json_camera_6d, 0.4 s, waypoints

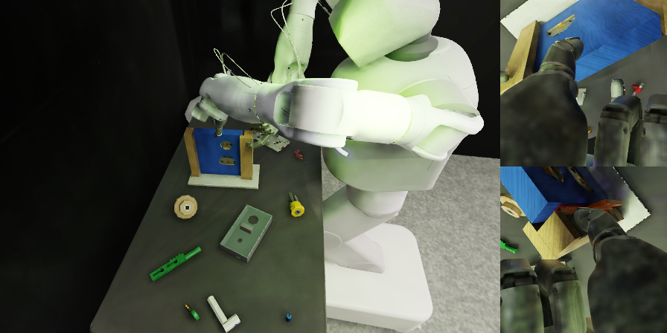R -5 -99 971, -77 44 46, 8 -65 76, 40, tips -54 -66 200, -52 -117 200, -29 -73 101, -9 -76 96, 11 -84 87. L -118 -129 948, -35 64 68, -19 -76 62, 53, tips -51 65 198, -50 129 198, -23 80 98, -2 81 92, 15 86 84. Camera 826, 0 -70 -72
{"right": {"position": [-0.005, -0.099, 0.971], "rotation": [-0.627, -0.626, -0.463, 0.084, -0.646, 0.759], "gripper": 0.040, "thumb": [-0.054, -0.066, 0.200], "index": [-0.052, -0.117, 0.200], "middle": [-0.029, -0.073, 0.101], "ring": [-0.009, -0.076, 0.096], "little": [0.011, -0.084, 0.087]}, "left": {"position": [-0.118, -0.129, 0.948], "rotation": [-0.917, -0.089, -0.390, -0.188, -0.765, 0.616], "gripper": 0.053, "thumb": [-0.051, 0.065, 0.198], "index": [-0.050, 0.129, 0.198], "middle": [-0.023, 0.080, 0.098], "ring": [-0.002, 0.081, 0.092], "little": [0.015, 0.086, 0.084]}}

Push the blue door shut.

{"right": {"position": [-0.006, -0.099, 0.971], "rotation": [-0.633, -0.616, -0.469, 0.077, -0.653, 0.753], "gripper": 0.050, "thumb": [-0.054, -0.065, 0.200], "index": [-0.051, -0.116, 0.200], "middle": [-0.029, -0.073, 0.101], "ring": [-0.009, -0.077, 0.096], "little": [0.011, -0.084, 0.087]}, "left": {"position": [-0.118, -0.130, 0.948], "rotation": [-0.917, -0.090, -0.389, -0.185, -0.767, 0.614], "gripper": 0.056, "thumb": [-0.051, 0.066, 0.198], "index": [-0.050, 0.128, 0.198], "middle": [-0.023, 0.080, 0.098], "ring": [-0.002, 0.081, 0.092], "little": [0.015, 0.086, 0.084]}}
